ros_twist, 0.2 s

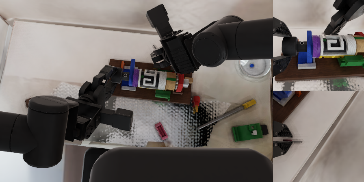R 441 -10 22, 29 20 -93, 56 -83 0, 10. L 339 125 67, 68 -27 -68, -70 1 -71, 44. Camera 135 36 855, 21 2 -98, 9 -100 0

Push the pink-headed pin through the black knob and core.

right_twist: {linear: {x: -0.011, y: 0.001, z: 0.197}, angular: {x: -0.05, y: -0.09, z: 0.32}}
right_gripper: {position: 0.000}
left_twist: {linear: {x: 0.000, y: 0.000, z: 0.000}, angular: {x: 0.00, y: 0.00, z: 0.00}}
left_gripper: {position: 0.000}
